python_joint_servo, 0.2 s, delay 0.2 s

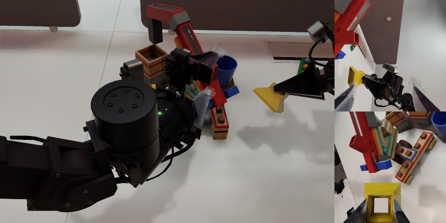R joints -5 84 63 -47 -57 -20, 314 -185 176, 24 82 -52, 54 -56 -64, 31. L joints -65 77 37 42 -31 -86, 250 -28 256, 82 -57 -1, 0 -1 100, 71. Camera -74 40 533, 68 -2 -74, 0 -100 2
right.servo_j([-0.082, 1.459, 1.093, -0.828, -0.991, -0.343])
right.gripper.move(0.031)
left.servo_j([-1.138, 1.345, 0.645, 0.739, -0.535, -1.509])
left.gripper.move(0.071)

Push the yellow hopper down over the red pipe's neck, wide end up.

right.servo_j([-0.072, 1.337, 0.974, -0.513, -1.166, 0.219])
right.gripper.move(0.000)
left.gripper.move(0.072)
